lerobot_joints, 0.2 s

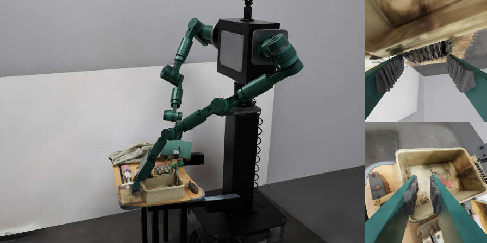R joints -52 104 19 -27 32 18 -9, 380 113 95, 33 57 -75, 94 -29 19, 19. L joints 37 111 -47 2 -4 25 140, 573 112 72, 50 -16 -85, 34 94 2, 66. Camera 900 1677 966, -32 -88 -34, -94 34 0
{"right_j1.pos": -51.7, "right_j2.pos": 104.2, "right_j3.pos": 19.1, "right_j4.pos": -27.4, "right_j5.pos": 31.6, "right_j6.pos": 18.3, "right_j7.pos": -8.9, "right_grip.pos": 23, "left_j1.pos": 37.2, "left_j2.pos": 110.7, "left_j3.pos": -47.1, "left_j4.pos": 2.1, "left_j5.pos": -3.9, "left_j6.pos": 25.5, "left_j7.pos": 140.5, "left_grip.pos": 83}

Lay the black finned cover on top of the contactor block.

{"right_j1.pos": -49.7, "right_j2.pos": 88.4, "right_j3.pos": 11.3, "right_j4.pos": -64.1, "right_j5.pos": 19.4, "right_j6.pos": 41.4, "right_j7.pos": 16.8, "right_grip.pos": 22, "left_j1.pos": 36.0, "left_j2.pos": 111.8, "left_j3.pos": -47.7, "left_j4.pos": 4.8, "left_j5.pos": -4.2, "left_j6.pos": 24.0, "left_j7.pos": 141.4, "left_grip.pos": 82}
